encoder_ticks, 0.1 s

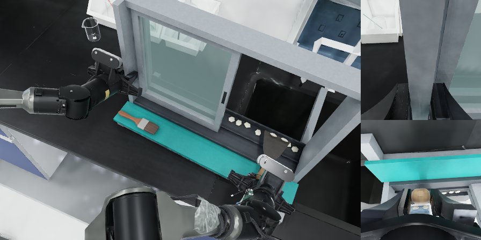R joints -58 99 -56 56 40 -88, 303 -547 108, 68 -2 -73, 11 99 7, 26. L joints -58 130 -106 72 47 -94, 440 -106 169, 91 -9 -41, -10 -100 0, 15. Camera -34 -440 817, 51 18 -84, 39 -92 4
1391,3173,1410,2682,2502,1042,26,1392,3530,836,2862,2587,976,15

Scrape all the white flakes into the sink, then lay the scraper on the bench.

1455,3183,1370,2633,2461,1138,0,1392,3530,836,2862,2587,976,0
